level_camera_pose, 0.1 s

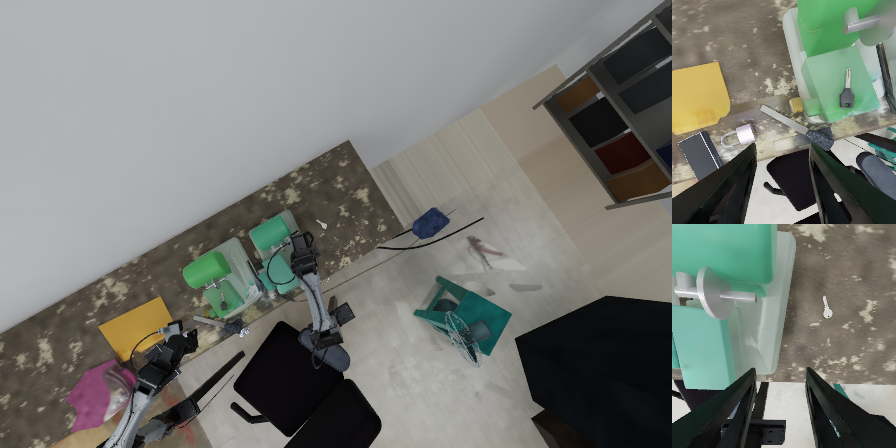R -125 1229 57, -12 97 22, 82 -4 57, 52. L -581 1210 -265, -11 92 38, 96 0 28, 56. Camera 1419, 0 99 14, 100 0 0
R469807264488597522582496557052 L355802184489592538596500528056

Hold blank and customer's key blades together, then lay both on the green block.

R472811271486597520576498565052 L358803187488591540596501528056
